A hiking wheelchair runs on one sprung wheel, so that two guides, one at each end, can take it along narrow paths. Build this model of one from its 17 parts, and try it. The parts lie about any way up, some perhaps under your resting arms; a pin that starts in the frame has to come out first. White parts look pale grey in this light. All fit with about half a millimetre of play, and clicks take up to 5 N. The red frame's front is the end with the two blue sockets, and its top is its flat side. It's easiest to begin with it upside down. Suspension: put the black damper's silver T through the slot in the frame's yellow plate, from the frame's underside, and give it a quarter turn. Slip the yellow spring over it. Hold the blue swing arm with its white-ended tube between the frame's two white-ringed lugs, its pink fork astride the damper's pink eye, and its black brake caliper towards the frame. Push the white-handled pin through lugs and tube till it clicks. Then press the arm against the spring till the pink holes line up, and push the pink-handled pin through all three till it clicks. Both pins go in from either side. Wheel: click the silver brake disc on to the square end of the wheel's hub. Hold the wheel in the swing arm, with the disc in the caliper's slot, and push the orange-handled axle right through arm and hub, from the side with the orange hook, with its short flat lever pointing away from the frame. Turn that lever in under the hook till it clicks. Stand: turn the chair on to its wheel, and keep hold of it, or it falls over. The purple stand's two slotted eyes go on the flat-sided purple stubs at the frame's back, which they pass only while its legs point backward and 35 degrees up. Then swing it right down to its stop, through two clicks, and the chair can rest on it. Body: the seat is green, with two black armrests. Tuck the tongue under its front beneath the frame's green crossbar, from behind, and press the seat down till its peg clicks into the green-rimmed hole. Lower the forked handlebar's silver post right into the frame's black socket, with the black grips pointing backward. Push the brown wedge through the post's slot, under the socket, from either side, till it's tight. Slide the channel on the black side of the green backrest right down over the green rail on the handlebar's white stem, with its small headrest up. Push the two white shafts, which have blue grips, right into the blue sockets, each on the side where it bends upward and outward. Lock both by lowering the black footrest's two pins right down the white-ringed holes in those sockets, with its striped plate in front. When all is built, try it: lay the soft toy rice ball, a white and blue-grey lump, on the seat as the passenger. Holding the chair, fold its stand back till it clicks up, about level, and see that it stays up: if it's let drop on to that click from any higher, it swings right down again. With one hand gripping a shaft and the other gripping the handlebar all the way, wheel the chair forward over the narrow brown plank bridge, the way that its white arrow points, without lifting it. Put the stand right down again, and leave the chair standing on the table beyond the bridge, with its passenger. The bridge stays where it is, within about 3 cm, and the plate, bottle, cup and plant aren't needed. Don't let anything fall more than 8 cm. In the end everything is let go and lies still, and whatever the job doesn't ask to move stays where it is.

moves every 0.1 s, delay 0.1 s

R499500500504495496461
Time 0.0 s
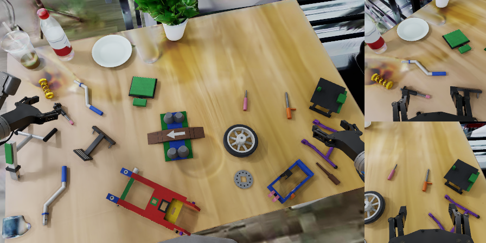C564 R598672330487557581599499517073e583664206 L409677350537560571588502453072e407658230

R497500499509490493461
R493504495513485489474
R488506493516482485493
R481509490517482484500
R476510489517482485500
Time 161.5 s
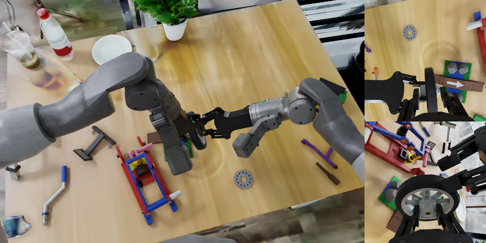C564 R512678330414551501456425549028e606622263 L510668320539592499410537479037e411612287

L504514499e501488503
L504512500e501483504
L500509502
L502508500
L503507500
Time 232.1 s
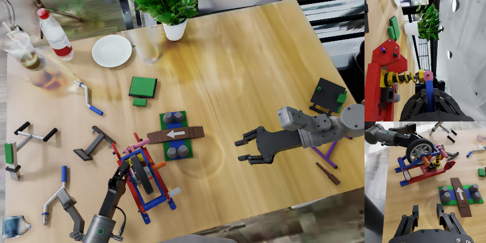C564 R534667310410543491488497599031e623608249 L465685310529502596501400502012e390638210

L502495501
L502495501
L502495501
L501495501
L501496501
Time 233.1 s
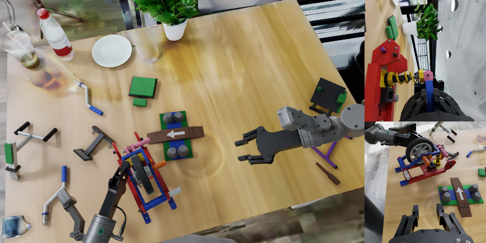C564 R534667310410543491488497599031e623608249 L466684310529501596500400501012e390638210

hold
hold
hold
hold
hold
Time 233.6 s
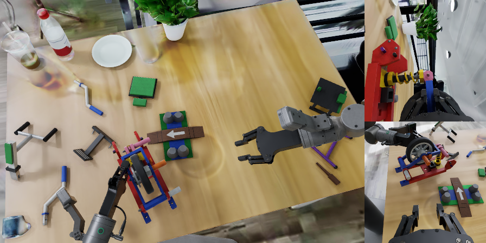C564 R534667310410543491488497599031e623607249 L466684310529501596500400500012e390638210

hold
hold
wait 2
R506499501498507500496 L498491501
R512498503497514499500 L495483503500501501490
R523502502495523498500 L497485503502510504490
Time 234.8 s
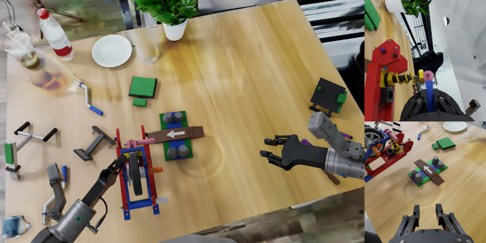C564 R551670314420547536544505590028e632601224 L466677312556500583511401492012e381623219

R548525499493531498500 L502496507505517514490
R549526499493531498500 L503497507506517514490
R550529499493530498500 L504498508507515514490
R549529500493530498500 L505499509507514515490
R547530501493531498500 L506498510507513515490
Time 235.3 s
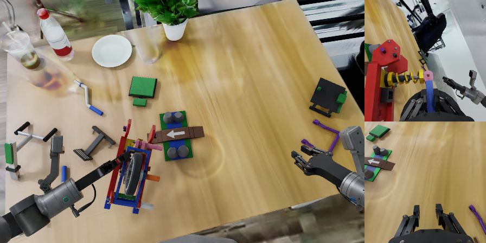C564 R581683316458556571589511543028e633597210 L470676313581510557531409472012e378614229

R545530501494531498500 L506497511507512514490
R540530502494530498500 L507497511508512514490
R536530503494529498500 L508498512509511515490
R532528505494529498500 L510498513510510515490
R529527505494530498500e495527525 L512498512510509514490
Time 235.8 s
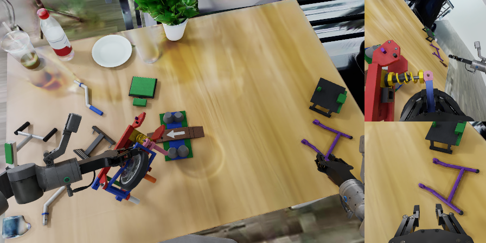C564 R606698318506565576598509484028e632601216 L474677316588528538545426450012e379616233

R520521507495526499500e493529524 L515498511510509513490
R513519506495524500500 L516499510511509514490
R509513507497518499500 L517498511512508514490
R503508508499511499500 L518499510513508514490
R502504504499506500500 L519500510514508514490
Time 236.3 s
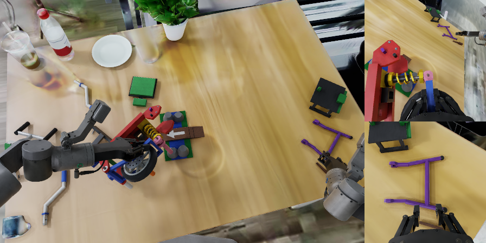C564 R615707320538570560583504444028e629612228 L481679319583546530552453428012e381623238

R500501502 L520500510514507514490
L522500510514507513490
L523501510515507513490
L522502510516506513490
L523502509516506513490
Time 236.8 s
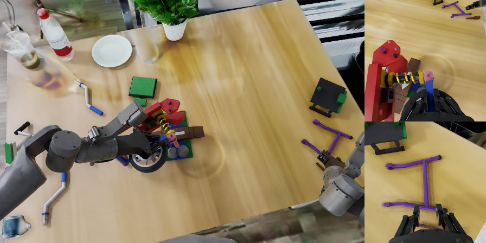C564 R616708321540571558581504441028e629614230 L490682324573559534549490413012e387631245

L524503508517506512490e515519512
L524503508517505511490e516518512
L524504507517504511490
L524504508518505511490
L524504507518505510490
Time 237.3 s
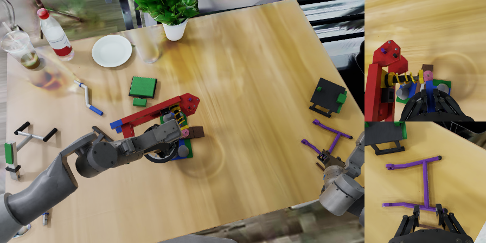C564 R616708321540571558581504441028e629614230 L500686329562563548538530412012e394639251

L523505507518505510490
L521505506517504509490
L520505506517503508490
L519505506517503508490
L519505506516504507490
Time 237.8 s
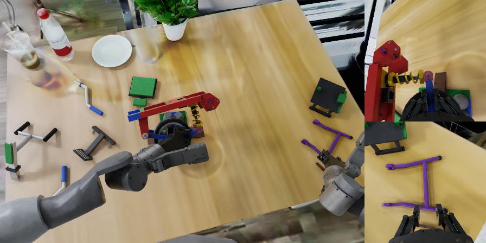C564 R616708321540571558581504441028e629614230 L508688332556556562524560424012e401644256

L518505506517504507490
L518504506517503506490e516513503
L519505505517504506490e517513502
L518506505517504505490
L517506505517503505490
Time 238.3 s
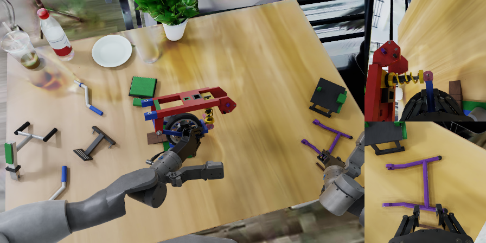C564 R616708321540571558581504441028e629614230 L518692336554540575509585448012e409650259

L517504505518503505490
L517503505518504505490
L516504505518504505490
L515503505518504504490
L516503504518505504490
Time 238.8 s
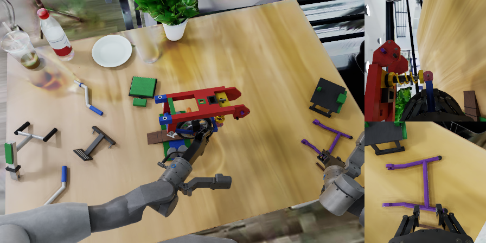C564 R616708321540571558581504441028e629614230 L525694338556519581498598478012e418654261

L519505506516504503490
L523507508512503502490
L527508510507502501490
L528507512
L523503511
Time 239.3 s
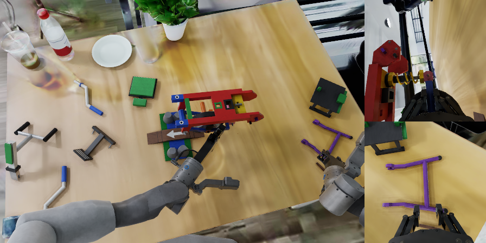C564 R616708321540571558581504441028e629614230 L536699342559506580492600498012e430658263

L516500509
L507497506
L504496502
L502495500
L502495499
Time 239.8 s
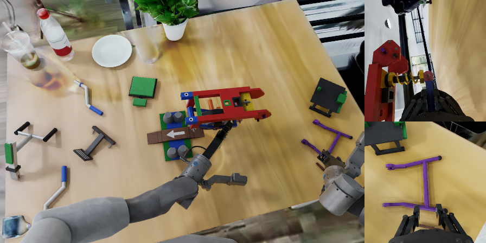C564 R616708321540571558581504441028e629614230 L541701345559506580492600499012e437659264

L502495499
L502496500
L502496500
L502495500
L502495499
L502495499
L502495500
L502495500
L502496500
L502500499
L502504499502500497490
L502504498501500497490
L502505498
L502503499501501498490
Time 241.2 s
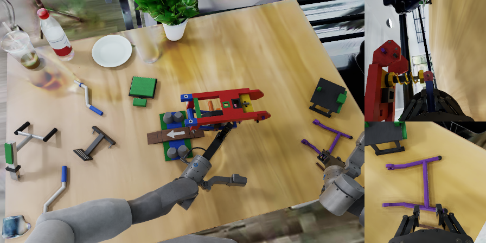C564 R616708321540571558581504441028e629614230 L541703345559505580493600499012e439660263

L502503499502501497490
L501502499
L502502498
L502501498
L502501499
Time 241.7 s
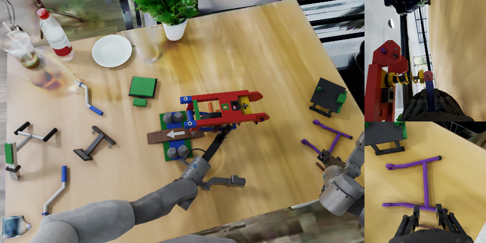C564 R616708321540571558581504441028e629614230 L541706345560503580495600500012e441661262

L502501499
L502499499
L501499498
L501498498
L501498498
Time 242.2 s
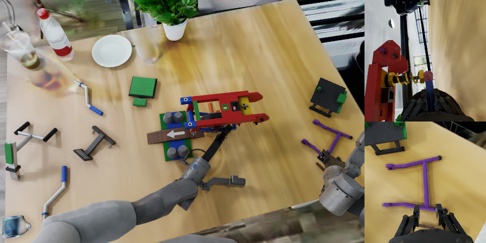C564 R616708321540571558581504441028e629614230 L541707345560503580495600501012e442661262

L501498498
L501498499
L501498499
hold
hold
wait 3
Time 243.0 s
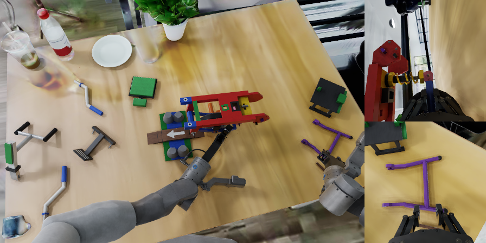C564 R616708321540571558581504441028e629614230 L541706345560502580496600501012e442661262

hold
hold
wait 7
R504508507
R508516513
R509520516
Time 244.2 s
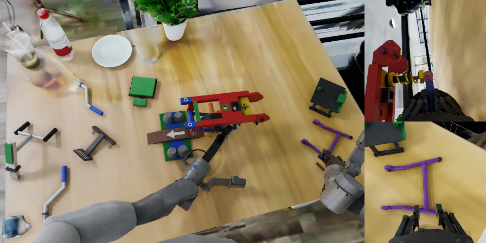C564 R617710323540571559581504441028e628615231 L541706345560502580496600501012e442661262

R509520516
R506513511
R502507505
R499503502500500500472
R498502501500500500472
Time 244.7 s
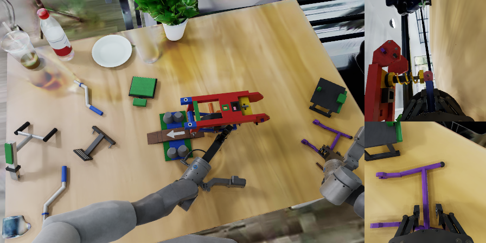C564 R621716328540571558581503441022e626619235 L541706345560502580496600501012e442661262

R498501501500499500485
R498501500500499500491
R498501500500500500491
R499501500500500500491
R499498500
R499495500
R499486500
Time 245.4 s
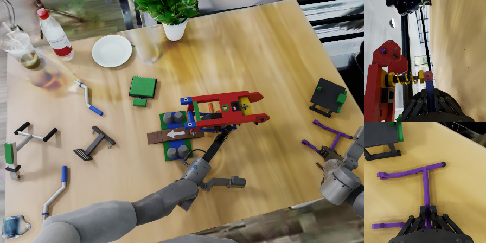C564 R621716328540571559581503441010e626618235 L541706345560502580496600501012e442661262

R499479500
R499474502
R498473502
R498483502
R498494501
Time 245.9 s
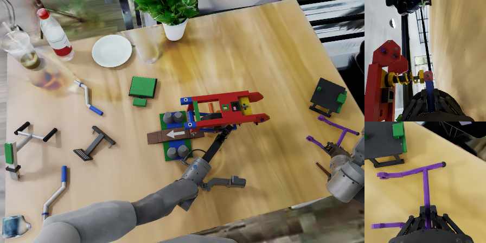C564 R621706328540571558581503441010e628614232 L541706345560502580496600501012e442661262

hold
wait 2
R490492503497494497491
R481484505495488494491
R470473513495481490491
R464468517494476486491
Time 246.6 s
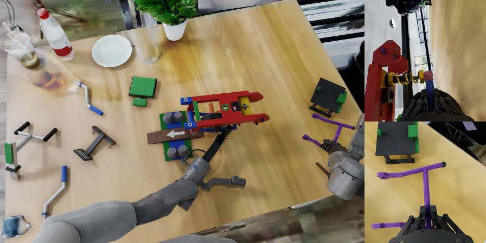C564 R617703329538571559586497449010e628612232 L541706345560502580496600501012e442661262

R459464523496475485491
R457464525498475484491
R458464525499478483491
R459464525500480484491
R462468523502483486491e491503518
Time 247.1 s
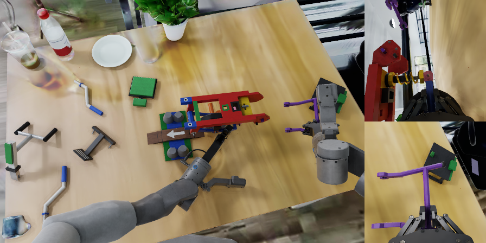C564 R597684341531566568593464493010e627609240 L541706345560502580496600501012e442661262

R469472519503486488491e491504515
R474480513502490492491
R479482511502493494491
R484487508501495495491
R487492505501496497491
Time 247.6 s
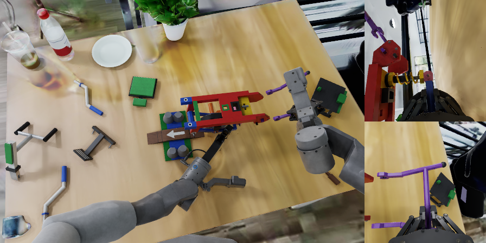C564 R584672349528559575584447510010e623609247 L541706345560502580496600501012e442661262

R493497503
R496500501
R497500500
hold
hold
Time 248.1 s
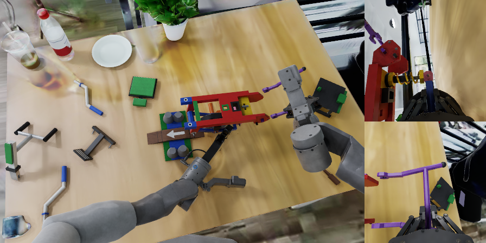C564 R582671350527558577583446511010e622609249 L541706345560502580496600501012e442661262

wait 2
R496502499499500499491
R495503499
R496502500
hold
R501502500
R501502500
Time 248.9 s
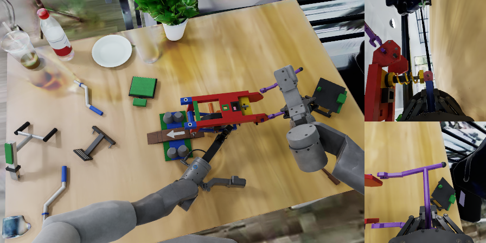C564 R580671350528558576583445512010e622610250 L541706345560502580496600501012e442661262

hold
hold
hold
R498502499
R496503499
R496502499
